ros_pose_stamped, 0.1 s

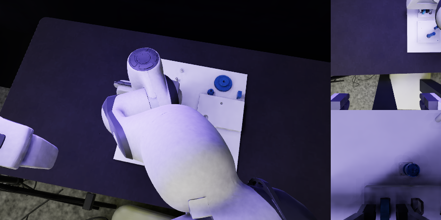R 586 64 30, 1 0 -100, 2 -100 0, 22. L 326 253 314, -1 -1 -100, 1 -100 1, 78. Camera 305 -50 807, 33 7 -94, 22 -98 0
right_pose: {position: {x: 0.5858, y: 0.0641, z: 0.0300}, orientation: {x: -1.000, y: -0.011, z: -0.003, w: 0.000}}
right_gripper: {position: 0.0220}
left_pose: {position: {x: 0.3257, y: 0.2530, z: 0.3136}, orientation: {x: 1.000, y: 0.003, z: -0.007, w: 0.006}}
left_gripper: {position: 0.0778}

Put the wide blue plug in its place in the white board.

right_pose: {position: {x: 0.5871, y: 0.0649, z: 0.0318}, orientation: {x: -1.000, y: -0.011, z: -0.002, w: 0.000}}
right_gripper: {position: 0.0234}
left_gripper: {position: 0.0780}
